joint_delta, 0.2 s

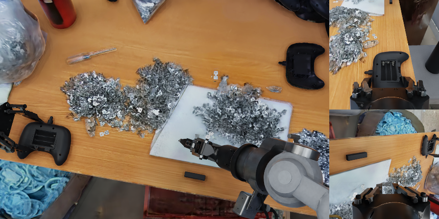R joints 45 26 -98 124 -30 13 -18, 401 -49 69, 29 64 -72, -4 76 65, 19. L joints 133 9 -76 -95 -42 -8 61, 369 295 11, 1 -65 -76, -100 -1 -1, 67. Camera 164 -43 1038, 30 5 -95, 18 -98 0

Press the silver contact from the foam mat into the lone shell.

R509504494501230565586496 L501500501500502503499493
